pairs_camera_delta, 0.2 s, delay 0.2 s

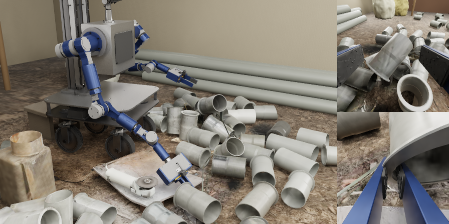R 110 366 1595, 62 74 -25, -72 42 -55, 11. L 165 -192 2280, 87 46 -19, -35 29 -89, 86. Camera 967, 0 -94 -34

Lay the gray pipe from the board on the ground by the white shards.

R: position x=+2 y=+0 z=+4 rotation rx=-0.7 ry=+0.2 rz=-1.9 grip=-11 | L: rotation rx=+0.1 ry=+0.0 rz=+0.0
